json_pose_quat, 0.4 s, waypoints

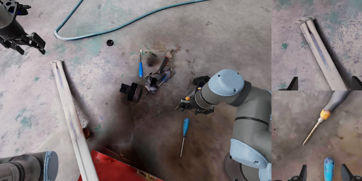R 253 -262 102, 0 0 -100, -28 -96 0, 60. L 470 431 260, 1 0 -100, 0 -100 0, 88. Camera 76 0 768, 39 -1 -92, -1 -100 1
{"right": {"position": [0.253, -0.262, 0.102], "rotation": [0.002, 0.990, -0.139, -0.001], "gripper": 0.060}, "left": {"position": [0.470, 0.431, 0.260], "rotation": [0.000, -1.000, 0.001, -0.003], "gripper": 0.088}}

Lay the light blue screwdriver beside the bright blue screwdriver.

{"right": {"position": [0.199, -0.266, 0.054], "rotation": [0.002, 0.989, -0.150, -0.001]}, "left": {"position": [0.470, 0.430, 0.260], "rotation": [0.000, -1.000, 0.001, -0.002], "gripper": 0.087}}
